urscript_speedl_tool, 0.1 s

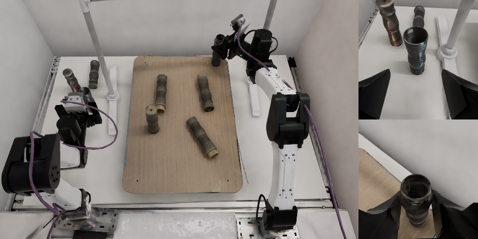R 159 749 769, -71 10 70, 70 1 71, 42. L -342 842 530, -12 15 98, 99 0 12, 78. Camera 961, 1 87 50, 100 -1 0

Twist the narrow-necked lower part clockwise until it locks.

speedl(in_tool([0.002, 0.073, -0.020, -1.22, 0.06, 0.13]), a=5) # right
rq_move(154) # right
speedl(in_tool([0.000, 0.000, 0.000, 0.00, 0.00, 0.00]), a=5) # left
rq_move(34) # left
